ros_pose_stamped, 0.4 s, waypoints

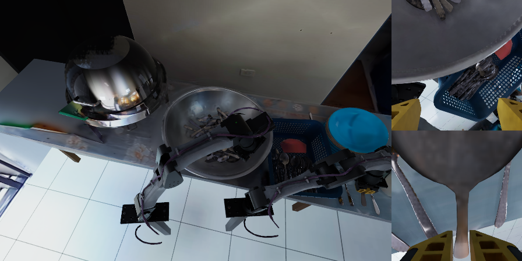R 34 -743 56, -31 -15 -94, -32 -92 25, 10. L 173 -233 249, 19 -40 -90, 59 -69 43, 63. Camera -185 -3 961, 54 -1 -84, -5 -100 -2
right_pose: {position: {x: 0.0335, y: -0.7426, z: 0.0559}, orientation: {x: 0.968, y: -0.178, z: -0.142, w: 0.103}}
right_gripper: {position: 0.0103}
left_pose: {position: {x: 0.1729, y: -0.2325, z: 0.2492}, orientation: {x: 0.919, y: 0.325, z: 0.023, w: 0.223}}
left_gripper: {position: 0.0628}

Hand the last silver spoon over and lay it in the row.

right_pose: {position: {x: 0.0261, y: -0.7538, z: 0.0343}, orientation: {x: 0.972, y: -0.146, z: -0.152, w: 0.101}}
right_gripper: {position: 0.0000}
left_pose: {position: {x: 0.1704, y: -0.2255, z: 0.2683}, orientation: {x: 0.910, y: 0.340, z: 0.020, w: 0.235}}
left_gripper: {position: 0.0637}
